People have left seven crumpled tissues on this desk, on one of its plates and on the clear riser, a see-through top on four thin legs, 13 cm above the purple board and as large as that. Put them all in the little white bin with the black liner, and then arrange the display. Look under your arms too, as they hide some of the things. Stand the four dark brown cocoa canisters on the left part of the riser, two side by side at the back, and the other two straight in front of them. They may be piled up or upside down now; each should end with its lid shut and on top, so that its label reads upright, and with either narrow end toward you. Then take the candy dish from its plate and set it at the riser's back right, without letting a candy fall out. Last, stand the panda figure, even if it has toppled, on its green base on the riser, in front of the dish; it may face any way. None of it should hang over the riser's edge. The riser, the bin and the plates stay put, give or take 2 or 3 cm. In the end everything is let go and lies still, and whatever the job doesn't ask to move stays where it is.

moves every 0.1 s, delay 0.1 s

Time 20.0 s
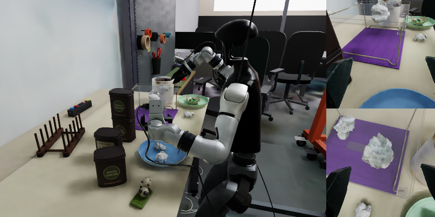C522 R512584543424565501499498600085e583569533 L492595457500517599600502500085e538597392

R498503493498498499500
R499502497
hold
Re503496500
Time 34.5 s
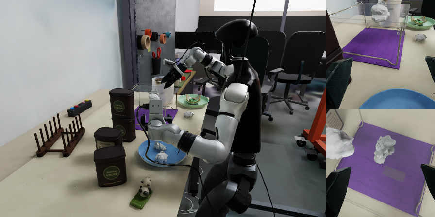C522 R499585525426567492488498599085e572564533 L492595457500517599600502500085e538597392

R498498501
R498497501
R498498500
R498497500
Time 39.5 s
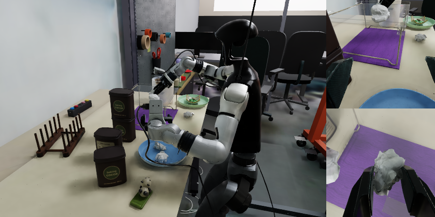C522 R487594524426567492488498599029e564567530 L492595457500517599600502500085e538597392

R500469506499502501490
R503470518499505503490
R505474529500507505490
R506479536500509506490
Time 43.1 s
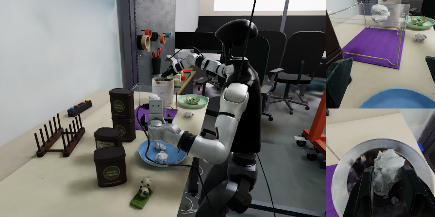C522 R500587584426552543550498587029e567563532 L492595457500517599600502500085e538597392

R498498499
R499498500
R499499500
R499499500
R499498500
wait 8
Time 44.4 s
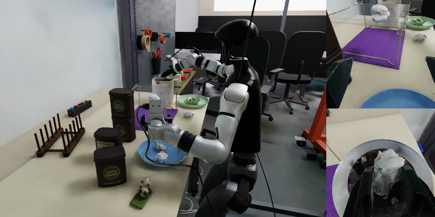C522 R500587584426552543549498587029e567563532 L492595457500517599600502500085e538597392

hold
R500500500500501501524
R500500500500501501524
R500500500500500500519
hold
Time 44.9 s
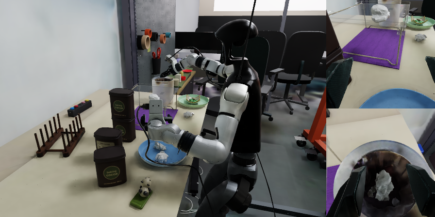C522 R500586584425551543549498587051e567563532 L492595457500517599600502500085e538597392

hold
R501502501
hold
R501494500
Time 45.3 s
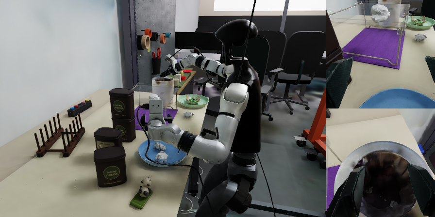C522 R500586584426551543549498587051e567562532 L492595457500517599600502500085e538597392

R500487500
R501478496500499500534
R502475494500497499534
R502476483500491499520
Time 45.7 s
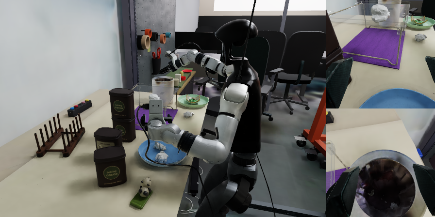C522 R500578583424550542548499588082e567559532 L492595457500517599600502500085e538597392

R500479475500487499500
R500485466500482498500
R498488458500479498500
R498493469500485499500
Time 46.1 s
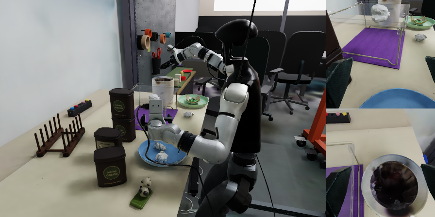C522 R500571575419550531534497594085e570556533 L492595457500517599600502500085e538597392

R498499468500484498500
R498501464500481498500
R499503459501478497500
R497504457501477498500
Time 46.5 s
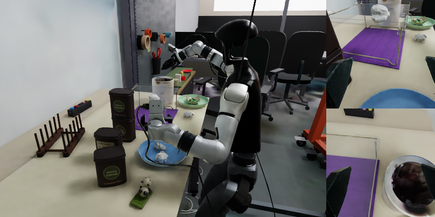C522 R499570562415552510509495599085e574555533 L492595457500517599600502500085e538597392

R498507457501477497500
R498508458501477497500
R499509459502478497500
R499510461503478497500
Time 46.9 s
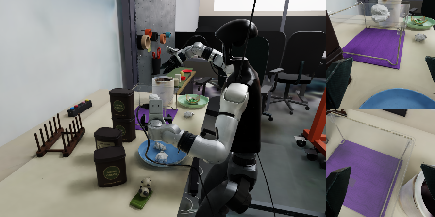C522 R498572546417555487481494598085e575556533 L492595457500517599600502500085e538597392

R498511461502478496500
R497511461502478496500
R497512461502478496500
R497512462502478496500
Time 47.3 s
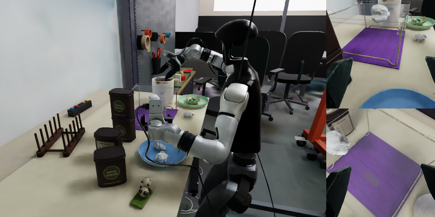C522 R497576531427559466454494589085e573557533 L492595457500517599600502500085e538597392

R496513463501478496500
R495512467501480496500
R496508479500487497500
R496507484500490498500
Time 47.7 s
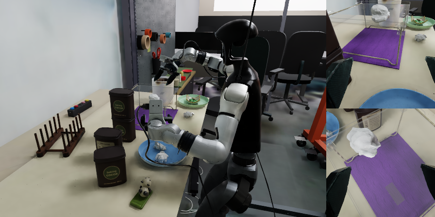C522 R496580519440563451434495575085e568558532 L492595457500517599600502500085e538597392

R497506485500491498500
R496506484500491499500
R497503490500494499500
R497502492500495499500
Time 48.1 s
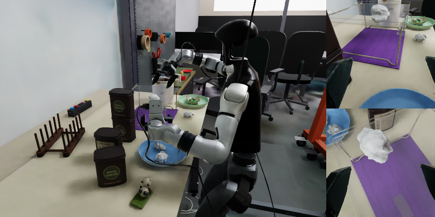C522 R495583514448565445426497567085e564559531 L492595457500517599600502500085e538597392

R497501492500495500500
R497502492500495500500
R497502492499496500500
R497501494
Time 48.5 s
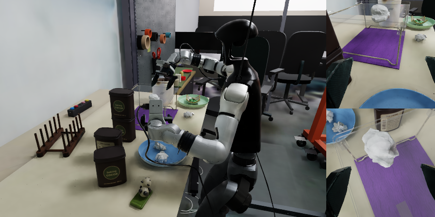C522 R494584510453566441421498562085e562559530 L492595457500517599600502500085e538597392

R497500494499497500500
R497500493500496499500
R497500495
R498499498
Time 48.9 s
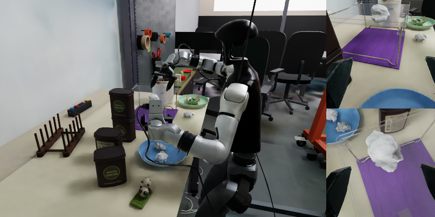C522 R494585508456567440419499558085e560559530 L492595457500517599600502500085e538597392

hold
R498498499
R498498499
R498498499
R498498499
R498498499
R498498499
R498498499
R498498499
R498498499
R498498499
R499498499
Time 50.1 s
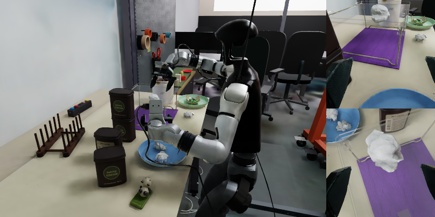C522 R494585508456567440419500558085e560559529 L492595457500517599600502500085e538597392

R499498499
hold
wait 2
R496504495
R493510491499499501500
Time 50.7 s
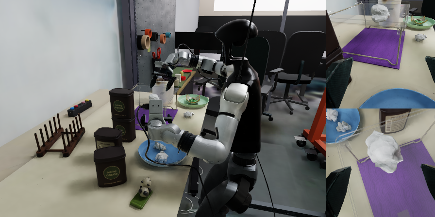C522 R493585508456566440419499559085e559560529 L492595457500517599600502500085e538597392

R491516487500498500500
R491516487500497500500
R492515490
R495512494
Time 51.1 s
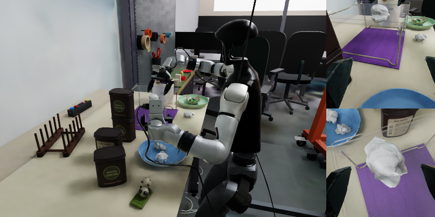C522 R490589502458565437417499555085e556562528 L492595457500517599600502500085e538597392

R496510496500499500500
R497509495
R497509495
R498509496
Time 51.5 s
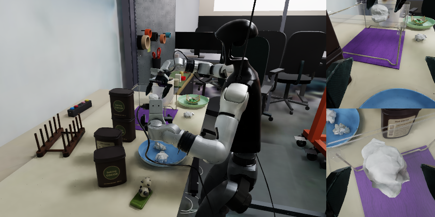C522 R489592501458565437416499555085e555564527 L492595457500517599600502500085e538597392

R497508496501499499500
R497508496
R498508496
R499504498500499500460
